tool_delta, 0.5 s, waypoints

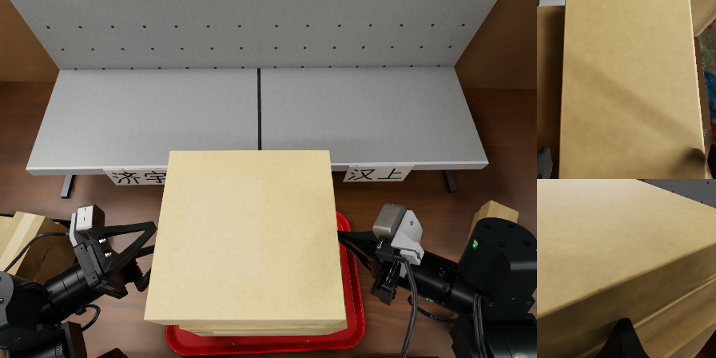R 111 474 150, -81 29 51, 53 -1 85, 0. L -159 489 149, 83 0 55, 0 -100 0, 93. Camera 784, 1 89 46, 100 -1 0

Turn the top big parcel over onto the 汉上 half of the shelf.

R503484527496497502500 L500500500
